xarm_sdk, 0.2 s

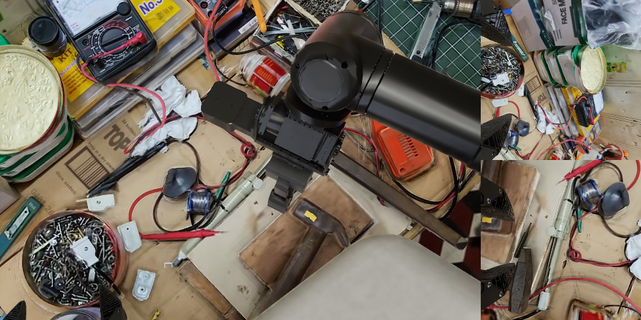R 299 -115 87, -8 0 -100, 65 -76 -5, 60. L 260 222 227, 79 -14 -60, -17 -98 0, 92. Camera 173 19 1162, 17 -7 -98, -37 -93 0
right.set_servo_cartesian([299.4, -115.0, 86.8, -177.1, 3.4, 40.9])
right.set_gripper_position(549)
left.set_servo_cartesian([260.0, 222.2, 226.8, 179.9, -52.9, -9.9])
left.set_gripper_position(850)

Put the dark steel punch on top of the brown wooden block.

right.set_servo_cartesian([295.0, -112.8, 80.3, -177.5, 3.8, 31.3])
right.set_gripper_position(646)
